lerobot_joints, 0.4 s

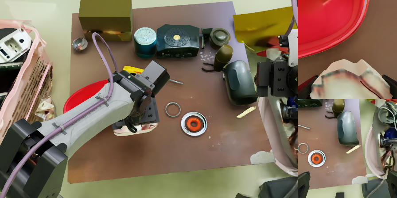R joints -14 75 91 -79 -5 -12, 277 -281 301, 46 -1 -89, 0 -100 1, 90. L joints -39 98 69 -56 -7 -49, 264 43 92, 14 3 -99, 18 -98 -1, 70. Camera -12 6 852, 40 0 -92, 0 -100 1
{"right_j1.pos": -13.8, "right_j2.pos": 75.2, "right_j3.pos": 90.6, "right_j4.pos": -78.6, "right_j5.pos": -5.5, "right_j6.pos": -12.4, "right_grip.pos": 100, "left_j1.pos": -38.9, "left_j2.pos": 98.2, "left_j3.pos": 69.1, "left_j4.pos": -55.6, "left_j5.pos": -6.5, "left_j6.pos": -48.6, "left_grip.pos": 79}

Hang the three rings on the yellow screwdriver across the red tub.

{"right_j1.pos": -13.8, "right_j2.pos": 75.2, "right_j3.pos": 90.6, "right_j4.pos": -78.6, "right_j5.pos": -5.5, "right_j6.pos": -12.4, "right_grip.pos": 100, "left_j1.pos": -42.6, "left_j2.pos": 102.4, "left_j3.pos": 63.7, "left_j4.pos": -46.3, "left_j5.pos": -7.9, "left_j6.pos": -52.7, "left_grip.pos": 55}
